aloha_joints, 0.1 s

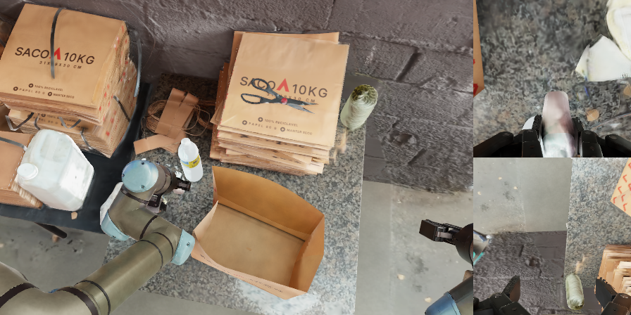R joints 45 -126 110 -95 -72 -41, 372 -369 423, 45 1 -89, 0 100 1, 87. L joints 70 -86 136 -159 -88 -15, 480 283 80, 31 -7 -95, 8 100 -5, 36. Camera 92 22 1254, 39 7 -92, 18 -98 0
[1.218, -1.503, 2.378, -2.783, -1.539, -0.257, 0.42, 0.783, -2.199, 1.927, -1.653, -1.248, -0.708, 1.00]

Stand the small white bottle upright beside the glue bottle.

[1.202, -1.487, 2.386, -2.798, -1.509, -0.252, 0.01, 0.783, -2.199, 1.927, -1.653, -1.248, -0.708, 1.00]
